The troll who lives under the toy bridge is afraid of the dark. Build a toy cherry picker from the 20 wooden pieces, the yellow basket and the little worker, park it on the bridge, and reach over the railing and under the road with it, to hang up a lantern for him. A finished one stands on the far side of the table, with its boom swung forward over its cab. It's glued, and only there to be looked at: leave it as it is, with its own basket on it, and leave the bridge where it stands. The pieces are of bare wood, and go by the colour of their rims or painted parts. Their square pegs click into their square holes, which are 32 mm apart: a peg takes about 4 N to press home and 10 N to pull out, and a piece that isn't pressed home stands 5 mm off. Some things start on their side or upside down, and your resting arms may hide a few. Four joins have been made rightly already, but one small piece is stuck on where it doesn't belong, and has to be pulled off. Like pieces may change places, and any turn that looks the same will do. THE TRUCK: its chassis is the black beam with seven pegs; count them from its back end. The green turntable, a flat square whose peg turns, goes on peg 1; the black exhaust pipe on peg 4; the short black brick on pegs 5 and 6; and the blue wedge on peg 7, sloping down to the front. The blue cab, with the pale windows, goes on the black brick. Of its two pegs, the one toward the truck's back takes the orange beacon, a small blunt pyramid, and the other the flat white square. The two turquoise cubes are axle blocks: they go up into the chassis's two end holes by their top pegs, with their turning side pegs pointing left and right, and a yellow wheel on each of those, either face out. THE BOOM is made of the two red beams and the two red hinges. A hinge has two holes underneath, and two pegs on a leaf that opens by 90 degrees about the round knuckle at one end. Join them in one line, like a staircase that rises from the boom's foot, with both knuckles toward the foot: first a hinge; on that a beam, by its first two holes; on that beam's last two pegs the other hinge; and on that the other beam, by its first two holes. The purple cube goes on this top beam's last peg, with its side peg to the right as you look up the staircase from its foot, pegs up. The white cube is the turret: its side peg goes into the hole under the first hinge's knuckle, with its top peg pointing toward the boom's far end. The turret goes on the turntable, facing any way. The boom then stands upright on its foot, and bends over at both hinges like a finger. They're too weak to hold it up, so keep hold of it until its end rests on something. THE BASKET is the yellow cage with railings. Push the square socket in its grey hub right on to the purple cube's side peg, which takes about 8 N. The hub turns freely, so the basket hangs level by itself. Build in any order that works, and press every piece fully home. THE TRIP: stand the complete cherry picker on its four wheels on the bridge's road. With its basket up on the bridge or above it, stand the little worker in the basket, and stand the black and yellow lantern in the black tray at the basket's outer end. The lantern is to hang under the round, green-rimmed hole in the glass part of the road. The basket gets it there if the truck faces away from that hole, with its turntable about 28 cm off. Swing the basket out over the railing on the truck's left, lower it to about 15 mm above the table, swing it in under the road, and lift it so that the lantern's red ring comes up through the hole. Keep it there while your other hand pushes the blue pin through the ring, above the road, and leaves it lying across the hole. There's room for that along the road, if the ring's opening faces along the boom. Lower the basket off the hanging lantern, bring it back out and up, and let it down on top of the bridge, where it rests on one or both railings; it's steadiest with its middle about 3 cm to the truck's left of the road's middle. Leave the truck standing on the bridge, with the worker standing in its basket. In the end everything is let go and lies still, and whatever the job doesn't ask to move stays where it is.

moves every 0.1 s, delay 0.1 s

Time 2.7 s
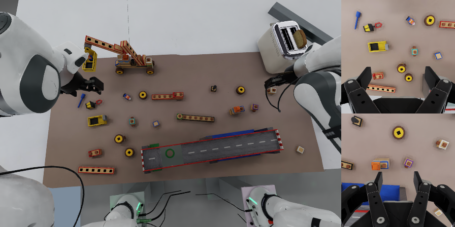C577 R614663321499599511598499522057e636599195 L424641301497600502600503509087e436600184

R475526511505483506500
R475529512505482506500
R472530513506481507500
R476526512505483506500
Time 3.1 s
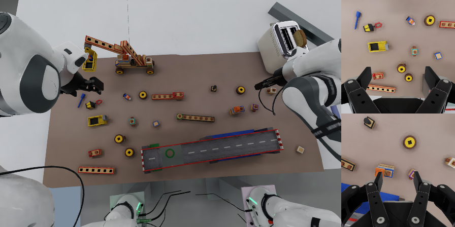C577 R607671324491599514592502540057e636600196 L424641301497600502600503509087e436600184

R475528513505482506500
R472530514506481507500
R475525513505483507500
R474528514506483507500
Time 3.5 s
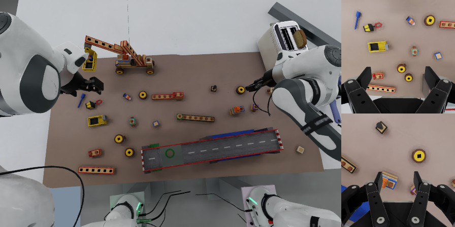C577 R599680327483597516582505556057e635601200 L424641301497600502600503509087e436600184

R473529515506481507500
R476525513506484506500
R475527514506483506500
R472529515506481506500
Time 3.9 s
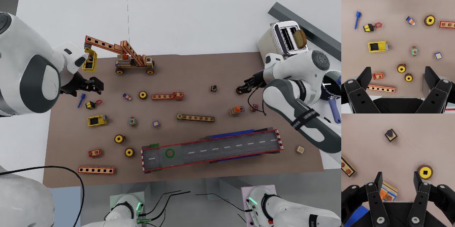C577 R592688331475595517571506570057e635602205 L424641301497600502600503509087e436600184

R476524514505483506500
R474527515506483506500
R473528518506481507500
R476522518506484507500
